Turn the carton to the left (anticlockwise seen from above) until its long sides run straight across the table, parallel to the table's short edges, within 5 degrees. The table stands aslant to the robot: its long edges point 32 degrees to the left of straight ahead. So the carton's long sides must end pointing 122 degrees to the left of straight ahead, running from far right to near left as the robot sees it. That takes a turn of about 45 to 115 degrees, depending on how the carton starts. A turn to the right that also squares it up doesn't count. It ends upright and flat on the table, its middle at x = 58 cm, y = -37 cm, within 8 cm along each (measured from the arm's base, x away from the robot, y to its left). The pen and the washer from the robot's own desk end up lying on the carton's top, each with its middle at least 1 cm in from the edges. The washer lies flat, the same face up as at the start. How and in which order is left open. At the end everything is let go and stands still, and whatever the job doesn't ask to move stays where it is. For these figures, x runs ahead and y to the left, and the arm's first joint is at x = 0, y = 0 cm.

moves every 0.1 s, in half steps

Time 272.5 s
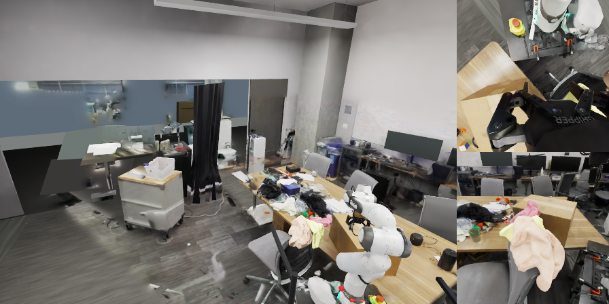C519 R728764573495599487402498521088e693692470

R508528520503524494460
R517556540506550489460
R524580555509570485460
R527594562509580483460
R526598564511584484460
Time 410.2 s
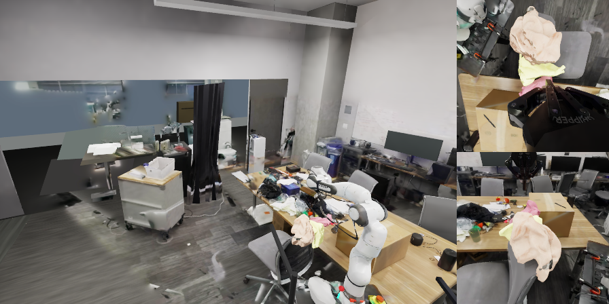C519 R670753635500600500444500583000e702686520

R483534474
R475550463
R470562456500500500500
R468566455
R470564456506500501500
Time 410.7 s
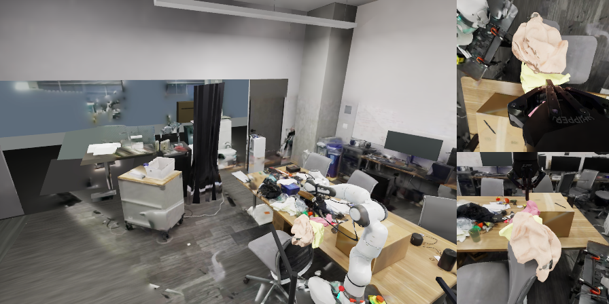C519 R665761630501600496443503582000e702686519

R482556468508500501500
R490548476508500501500
R497532485510502500500
R500518492510502500500
R499508494510502500500
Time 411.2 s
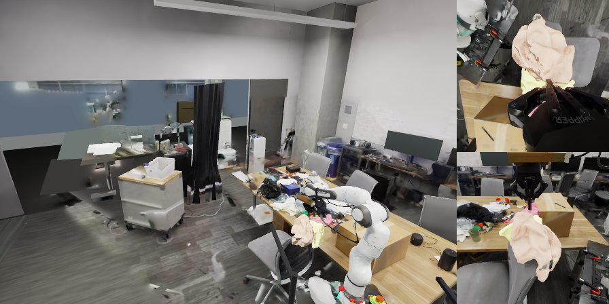C519 R663768627500600496443503582000e704686518

R499504496508500500500
R499504496508500500500
R499506496508500500500
R499506496509500498500
R499506496509500498500
R501506496509500498500
R501506496508502500500
R501506496508502500500
R501506496508502500500
R501506496508502500500
R501506496508502500500
R499504494506500499500
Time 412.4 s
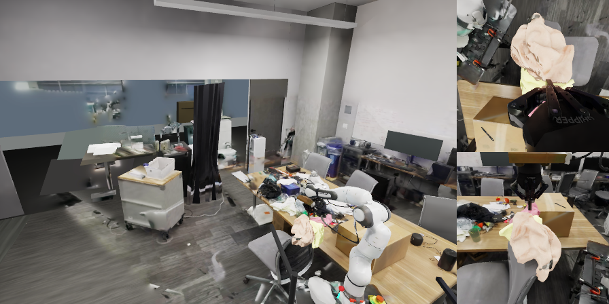C519 R663768627500600498444501583000e705686517

R499502494
hold
hold
hold
hold
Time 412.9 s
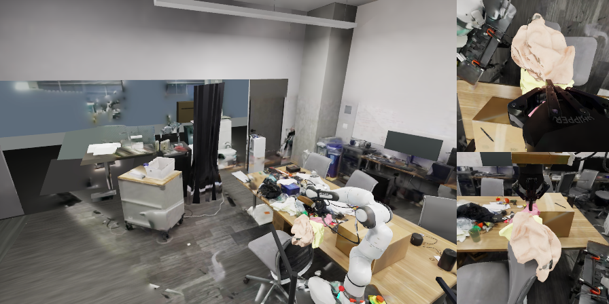C519 R663768626499600499443500582000e707686516

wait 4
R509502508
R514504513
R517506516
R521506520
R522508523500500498500
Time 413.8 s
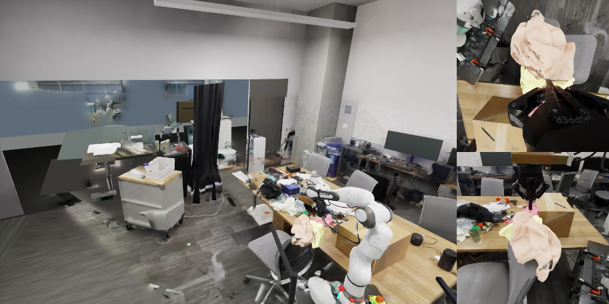C519 R665768627500600500445500583000e707686516

R522510525
R522510525
R524510525
R523508527
R521510526
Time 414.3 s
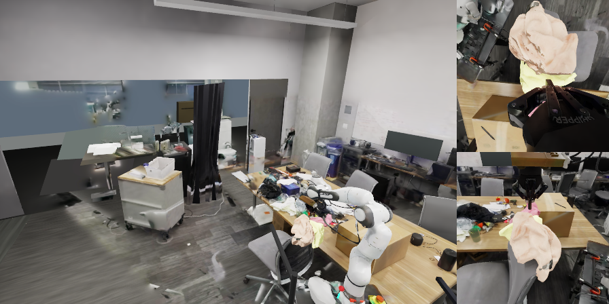C519 R669770630500600501445499584000e707686516

R517514526
R514514523
R508518520
R503522517
R499522514
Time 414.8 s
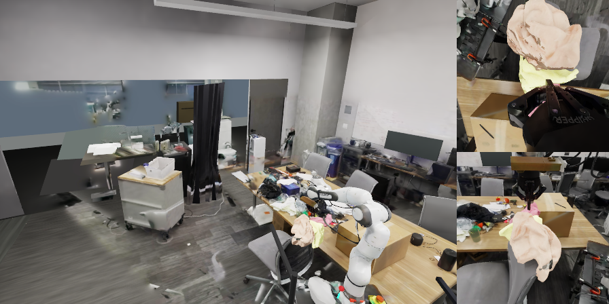C519 R672772632502600501445500584000e705686518

R498524510
R497528507
R497526506
R497526506
R495528505
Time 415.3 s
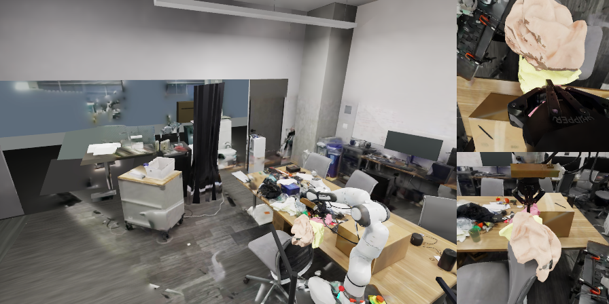C519 R672776632503600501445500583000e704686518

R495524505
R495526505497498506500
R493528505497500506500
R493526505497500506500
R489524502497498506500
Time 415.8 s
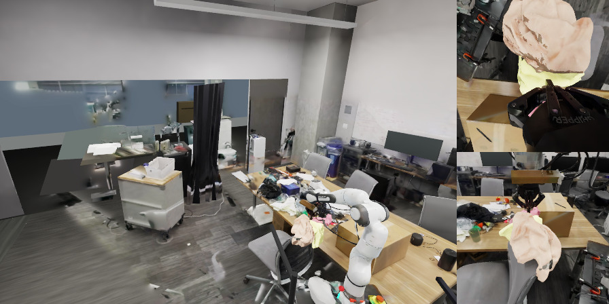C519 R672780632503600501445500584000e703686519

R486522499
R480516496497498506500
R475512493497498506500
R471506492
R467504490
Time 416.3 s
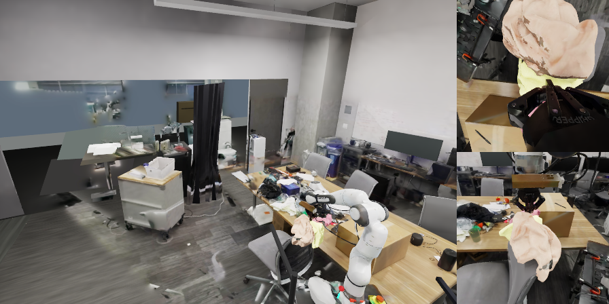C519 R670782631503600501444501583000e703686519

R466502487
R464502485497502506500
R464500485499502506500
R467500483499502506500
R468498484499500506500
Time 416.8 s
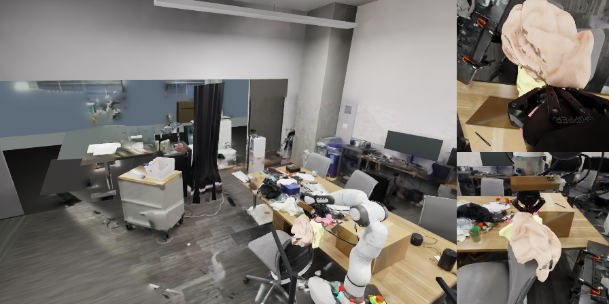C519 R666783630503600501444501583000e702686519

R471498482499500506500
R474498485
R476498485
R476498485
R478498486
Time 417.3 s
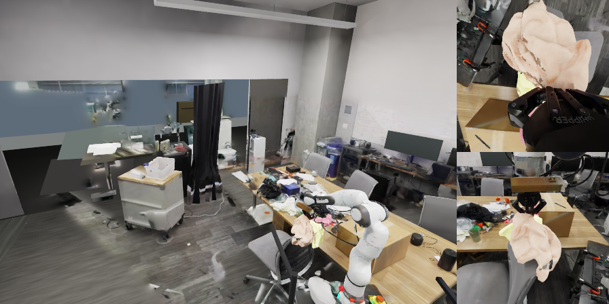C519 R664783628502600501444500583000e703686518

R482498488
R487498491
R491498494
R491498496
R493498497
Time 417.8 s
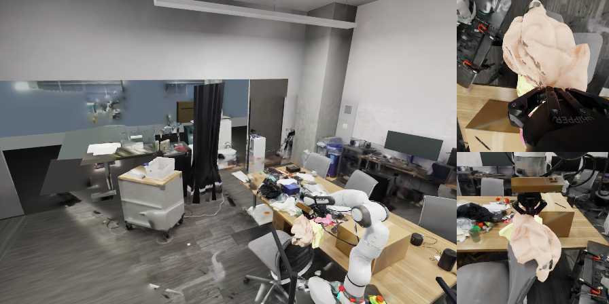C519 R662783627502600501444500583000e703686518

R494498497
R496500497
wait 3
R496506499
R494514499
R493520497498502502500
